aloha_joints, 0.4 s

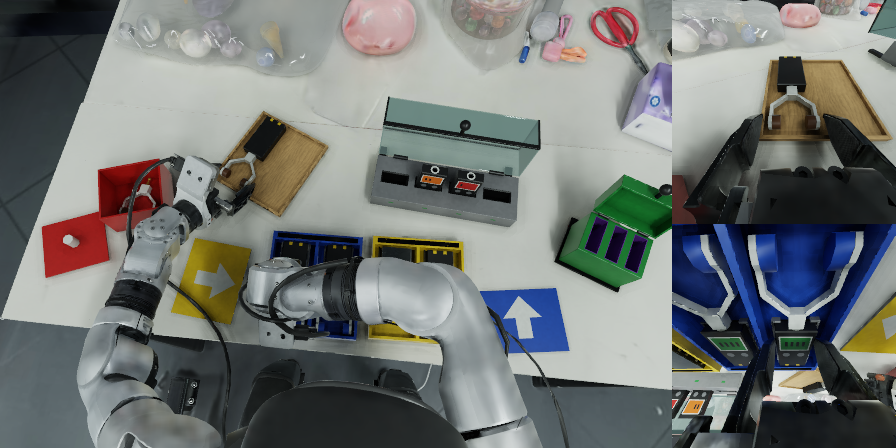R joints -105 5 103 17 -8 10 61, 239 109 25, 30 2 -96, -5 100 0, 40. L joints -28 48 -18 33 -41 5 -25, 395 238 19, 84 -34 -43, -38 -92 -1, 67. Camera 94 17 692, 34 5 -94, 15 -99 0
[-0.493, 0.833, -0.315, 0.575, -0.709, 0.087, -0.437, 0.78, -1.840, 0.091, 1.797, 0.303, -0.133, 0.168, 1.069, 0.47]

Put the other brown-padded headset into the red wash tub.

[-0.493, 0.835, -0.318, 0.571, -0.705, 0.089, -0.433, 0.51, -1.841, 0.090, 1.799, 0.300, -0.137, 0.160, 1.064, 0.64]
